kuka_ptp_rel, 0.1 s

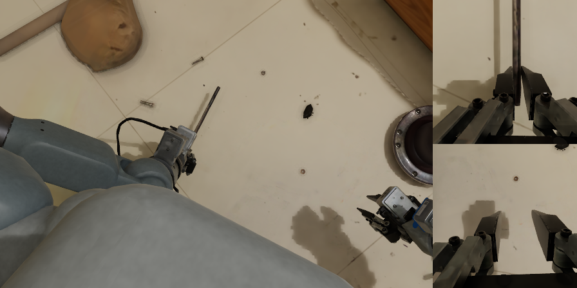R joints -68 15 -4 112 19 -20 -39, 283 -236 217, 12 46 -88, 97 -24 0, 32. L joints 47 -41 58 -109 -82 -4 -61, 236 161 77, 42 1 -91, 1 -100 0, 9. Camera 103 15 1207, 15 8 -99, 45 -89 0

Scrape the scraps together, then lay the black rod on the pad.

R: PTP_REL {A1 -1.57, A2 -1.76, A3 0.71, A4 0.13, A5 2.27, A6 0.97, A7 1.74}
R: GRIP(32.0)
L: PTP_REL {A1 0.84, A2 -0.87, A3 -1.22, A4 0.36, A5 -1.37, A6 -2.36, A7 -2.01}
L: GRIP(0.0)
